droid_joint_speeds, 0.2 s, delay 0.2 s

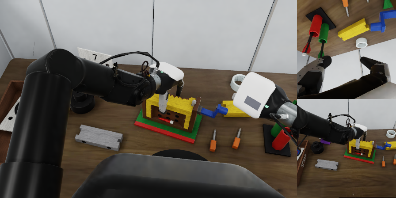R joints -62 -73 63 -37 -51 4 33, 437 -247 235, 52 -34 -78, 55 84 1, 56, tips -5 102 187, -5 177 181, -14 122 115, -33 124 111, -52 128 109. L joints -91 20 -120 11 -50 18 17, 525 -33 124, -12 -17 -98, 83 -56 -1, 71, tips 9 95 185, 8 184 179, 17 123 114, 36 124 110, 55 128 108. Camera -3 21 815, 61 2 -79, 4 -100 0

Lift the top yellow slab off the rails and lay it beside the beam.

[0.00, 0.00, 0.00, 0.00, 0.00, 0.00, 0.00, 0.41, 0.000, 0.000, 0.000, 0.000, 0.000, 0.000, 0.000, 0.000, 0.000, 0.000, 0.000, 0.000, 0.000, 0.000, 0.000, -0.02, -0.02, 0.01, -0.01, -0.04, 0.05, 0.01, 0.75, 0.001, 0.072, -0.009, 0.000, -0.053, -0.004, 0.000, 0.000, 0.000, 0.000, 0.000, 0.000, 0.000, 0.000, 0.000]
